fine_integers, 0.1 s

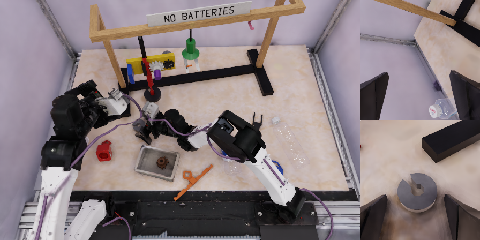R 342 210 20, 37 90 -22, 93 -38 -1, 78. L 293 306 308, 93 -15 -35, -38 -45 -81, 83. Camera -157 16 960, 49 4 -87, 1 -100 -4
34212,20968,1954,-16815,-11150,-13355,7759,29325,30624,30834,-18508,12640,-14080,8348

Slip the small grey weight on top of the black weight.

34700,21742,2209,-16471,-10958,-13785,7774,29324,30624,30832,-18493,12654,-14109,8336
